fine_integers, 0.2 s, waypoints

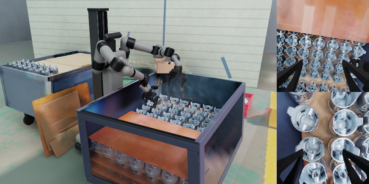R 298 80 122, 1 38 -93, 100 -5 0, 89. L 537 -1 333, 5 -32 -95, -99 -17 1, 89. Camera 1200 -1469 866, -52 78 -34, 83 55 0
29796,7999,12188,-20623,-19616,-3980,8887,53696,-106,33338,22211,-18634,3615,8915

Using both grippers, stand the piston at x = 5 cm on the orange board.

29833,7942,12068,-20697,-19549,-3998,4583,53676,-112,33315,22208,-18634,3588,8915
